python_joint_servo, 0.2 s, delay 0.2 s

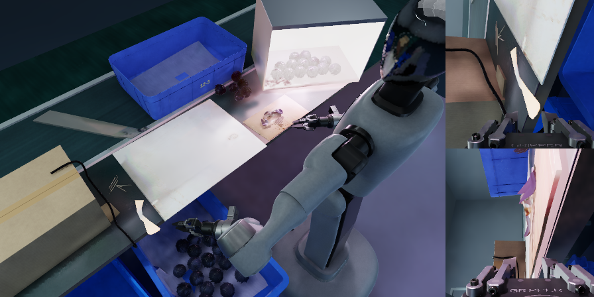R joints -63 34 -32 72 119 -15 -61, 370 -213 21, 63 78 0, 0 0 -100, 30. L joints 60 -5 50 -108 -36 30 -66, 355 557 52, 80 46 -38, -32 -19 -93, 29. Camera -121 785 1198, 43 -43 -80, -71 -71 0
right.servo_j([-1.103, 0.585, -0.554, 1.256, 2.069, -0.269, -1.065])
right.gripper.move(0.030)
left.servo_j([1.054, -0.093, 0.866, -1.886, -0.624, 0.523, -1.156])
left.gripper.move(0.029)

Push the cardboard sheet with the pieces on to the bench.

right.servo_j([-1.201, 0.475, -0.555, 1.418, 2.124, -0.167, -1.013])
left.gripper.move(0.030)
